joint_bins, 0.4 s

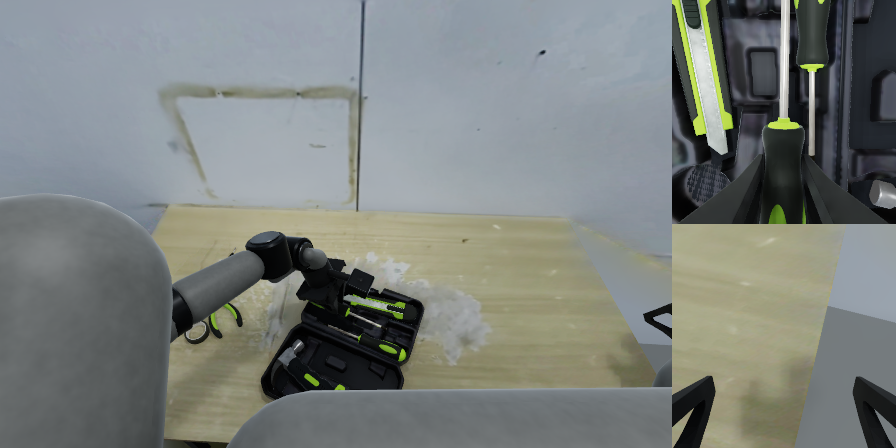R joints 39 50 53 -113 19 45 -53, 360 -536 147, 57 9 -82, 17 -99 1, 89. L joints -18 39 -45 -101 -32 9 -72, 430 71 72, -14 -31 -94, -91 43 0, 24. Torso joints 720. Base. Camera 65 59 699, 69 1 -72, 0 -100 -2

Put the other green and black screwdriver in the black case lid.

128 128 128 128 128 128 128 252 131 125 127 132 125 127 131 0 128 128 128 128
